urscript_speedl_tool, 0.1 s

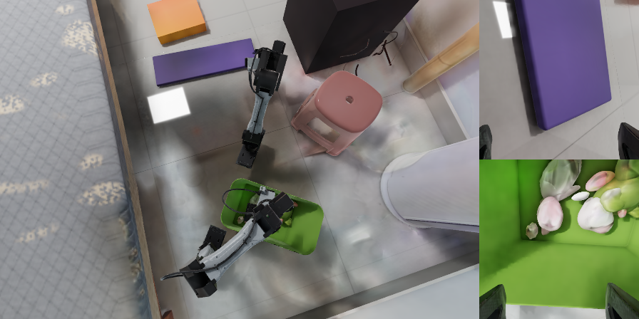R 78 895 -49, -1 100 0, 97 1 -24, 68. L 80 1061 737, -50 68 54, -3 -63 77, 86. Camera 1180, 0 98 19, 100 0 0

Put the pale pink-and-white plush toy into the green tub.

halt
